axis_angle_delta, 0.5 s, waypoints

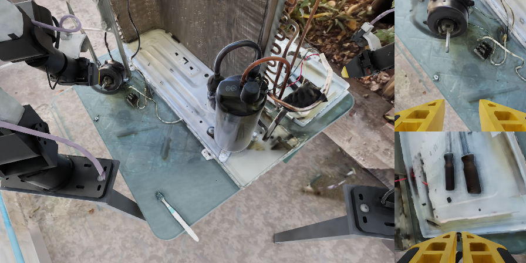R 434 -339 140, 16 54 -83, 51 -76 -39, 3. L 289 398 224, 41 4 -91, 8 -100 -1, 28. Camera -89 7 722, 44 12 -89, 13 -99 -7

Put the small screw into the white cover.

right position: -2.2 4.0 -5.9; rotation: -0.70 -0.35 0.62 21.8; gripper: 0.1
left position: -0.3 4.7 -9.3; rotation: -0.28 0.52 0.81 29.1; gripper: 2.8
